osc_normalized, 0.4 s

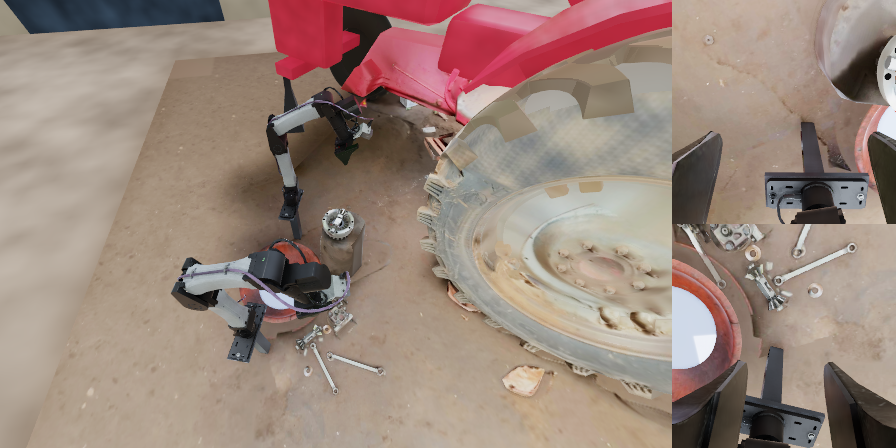R 269 -286 589, 45 12 -88, 26 -97 0, 46. L 279 372 614, 49 0 -87, 1 -100 0, 87. Camera 375 -549 1354, -10 59 -80, 99 16 0

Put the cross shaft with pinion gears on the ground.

[-0.021, 0.351, -0.083, -0.022, -0.041, 0.249, -0.03, 0.000, 0.000, 0.000, 0.000, 0.000, 0.000, -1.00]
